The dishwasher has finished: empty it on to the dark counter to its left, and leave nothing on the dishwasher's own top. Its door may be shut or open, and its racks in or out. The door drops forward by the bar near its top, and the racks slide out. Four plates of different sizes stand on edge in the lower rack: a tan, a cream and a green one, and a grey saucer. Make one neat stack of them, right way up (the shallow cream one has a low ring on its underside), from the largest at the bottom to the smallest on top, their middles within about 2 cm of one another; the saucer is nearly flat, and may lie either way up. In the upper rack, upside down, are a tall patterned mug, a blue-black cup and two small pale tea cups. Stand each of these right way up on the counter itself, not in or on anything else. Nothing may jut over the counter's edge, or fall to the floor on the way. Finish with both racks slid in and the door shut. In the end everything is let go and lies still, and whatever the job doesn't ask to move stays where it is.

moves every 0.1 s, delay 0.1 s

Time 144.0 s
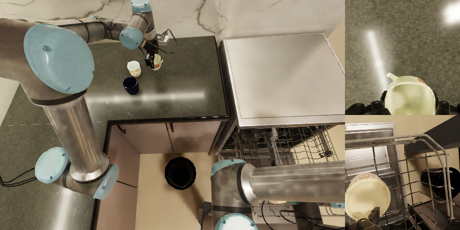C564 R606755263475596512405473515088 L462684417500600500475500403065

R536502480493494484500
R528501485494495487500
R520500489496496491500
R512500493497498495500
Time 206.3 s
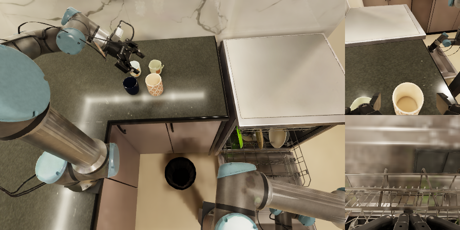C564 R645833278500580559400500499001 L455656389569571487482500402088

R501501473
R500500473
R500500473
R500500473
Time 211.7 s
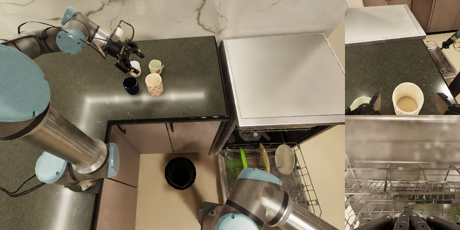C564 R645824229500581559400500500001 L455656389569571487482500402088

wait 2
R500501501
R501503505498501500500
R502505511496501499500
R502508518494501498500
R502510526493501497500
R502511534491501495500
R502511542490502493500
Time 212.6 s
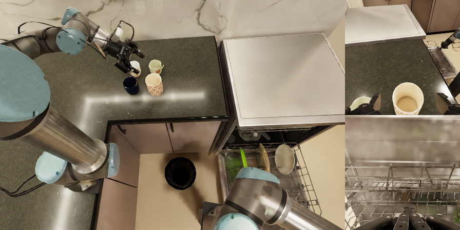C564 R646825234502584555400502500001 L455656389569571487482500402088

R502510549490502492500
R500508555490503490500
R498504560490504488500
R495500565491505486500
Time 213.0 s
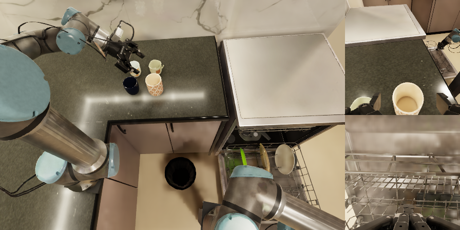C564 R648827244508587548400508502001 L455656389569571487482500402088

R492494569492505485500
R488488572494505483500
R483482573496505482500
R478477573498505481500
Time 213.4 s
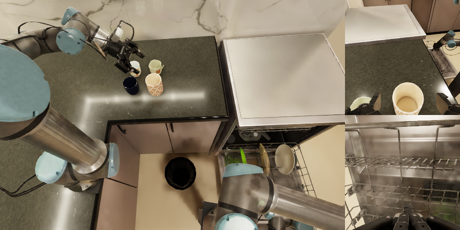C564 R647826260521589541402521505001 L455656389569571487482500402088

R473471572501505481500
R468467570503505482500
R465464567505504482500
R462462563507504483500
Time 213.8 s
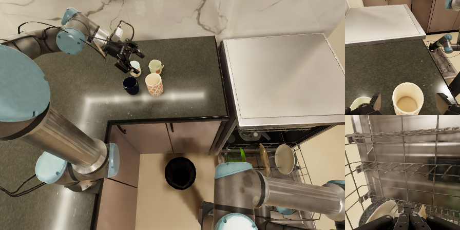C564 R641819279538584539408538509001 L455656389569571487482500402088

R460461557508503484500
R460462551509502486500
R462464543509502488500
R466468536508501490500
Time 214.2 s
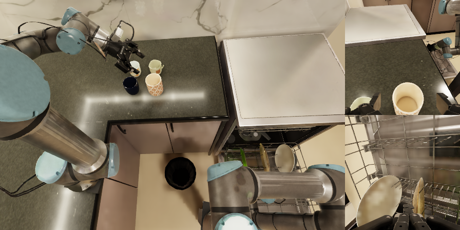C564 R633810293550575543414549514001 L455656389569571487482500402088

R471474528507501492500
R478481520505501494500
R485488512504500497500
R491494506
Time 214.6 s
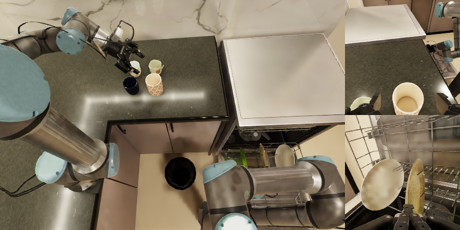C564 R627804300555570546417554517001 L455656389569571487482500402088

R495497503
R497499501
R498500500
hold
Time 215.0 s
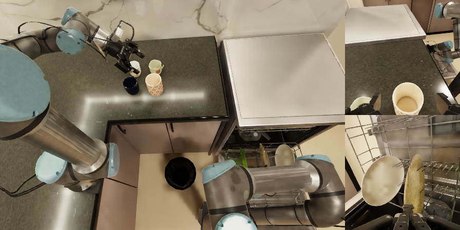C564 R625803301555568547418554518001 L455656389569571487482500402088

hold
hold
hold
hold
R504504502499500500540
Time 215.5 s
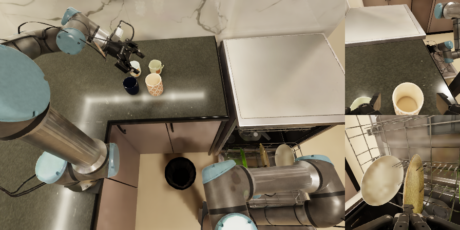C564 R625803301555568548418554518001 L455656389569571487482500402088

R508507505499500500540
R512511507499499501540
R511509507500499501540
R512509508500499501526
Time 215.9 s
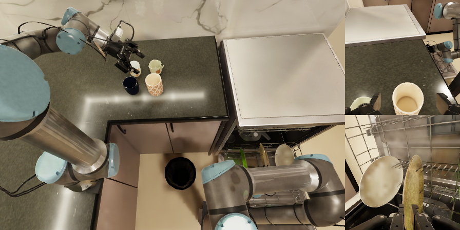C564 R626805302555569547417553517029 L455656389569571487482500402088

R513508508500499500511
R513509508
R512509508
R510506506
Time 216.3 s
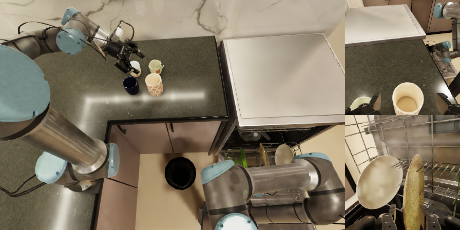C564 R629807303554570548417553517041 L455656389569571487482500402088

R509506506
R507506506
R507507506
R506507506
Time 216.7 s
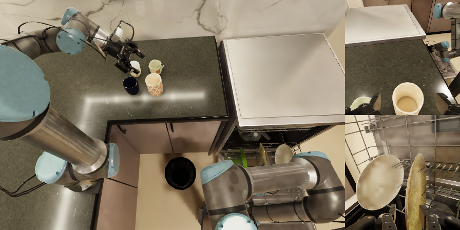C564 R631808304554569548417553516041 L455656389569571487482500402088

R505507505
R505506505
R504506505
R504505505
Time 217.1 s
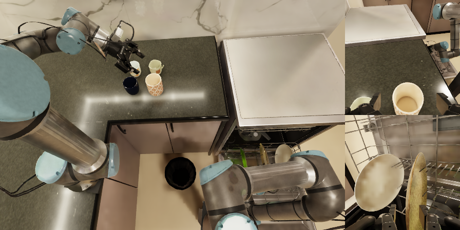C564 R632810305554569548417553516041 L455656389569571487482500402088

R503505504
R503504504
R503504503
R503504503
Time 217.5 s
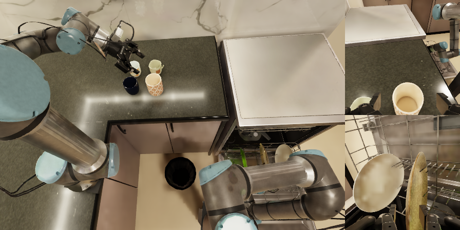C564 R633811306554569548417553516041 L455656389569571487482500402088

R503503503
R502503503
R502503503
R502503503
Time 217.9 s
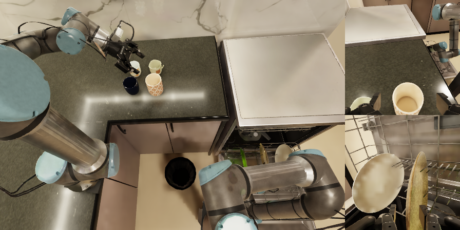C564 R634812307554569548417553516041 L455656389569571487482500402088

R502503503
R502503503
R502503503
R502503503
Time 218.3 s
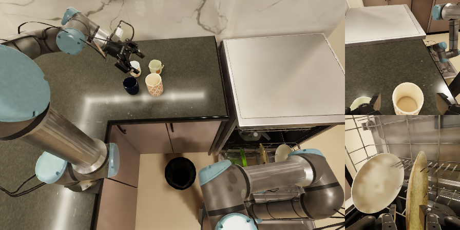C564 R634813307554569548417553516041 L455656389569571487482500402088

R502503503
R502502502
R501501502
hold
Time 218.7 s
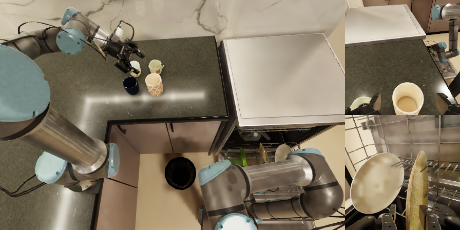C564 R635813307554569548417553516041 L455656389569571487482500402088

hold
R500500501500500501460
R501500501500500501460
R501500501500500501460
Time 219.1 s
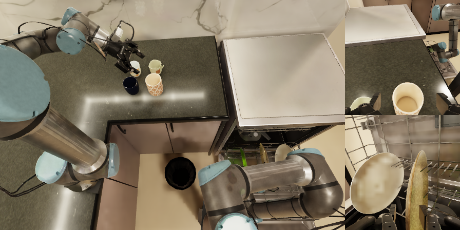C564 R635814308554569548417553516041 L455656389569571487482500402088

hold
R502499500500500500474
R501499500500500500488
R500499500500500500494
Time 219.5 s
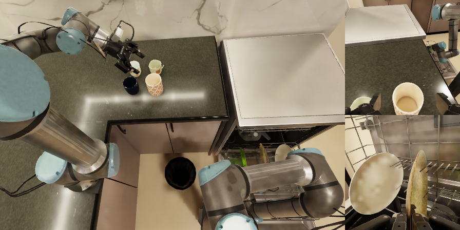C564 R635814308553570548417553516007 L455656389569571487482500402088

R500499500500500500494
R500500500500500499494
hold
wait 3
R497497499
